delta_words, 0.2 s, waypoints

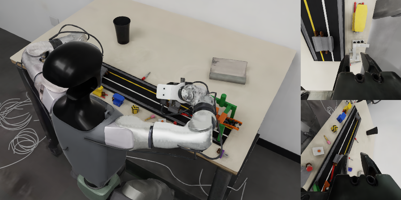R 64 767 757, -45 56 69, 7 -75 66, 27. L -275 854 937, -2 100 -3, -49 -4 -87, 26. Camera 923, 0 73 68, 100 0 0

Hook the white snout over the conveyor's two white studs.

R left 14 up 7 away 3 tipaway 4 cw 3 tipleft 12 close 1 L right 1 up 1 away 1 tipaway 0 close 1
